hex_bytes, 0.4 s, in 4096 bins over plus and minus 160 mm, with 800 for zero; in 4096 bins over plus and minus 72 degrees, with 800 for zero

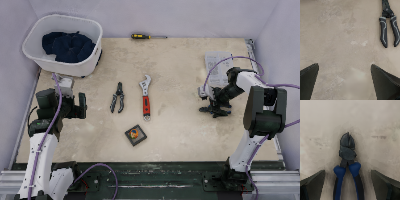R 300 937 487, -49 87 -2, -2 1 100, 77. L -298 814 434, 12 59 80, 99 0 -15, 87. Camera 962, 1 87 49, 100 -1 0

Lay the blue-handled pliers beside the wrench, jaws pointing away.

8007FC7FB7FA80C80097980080080080080080000B
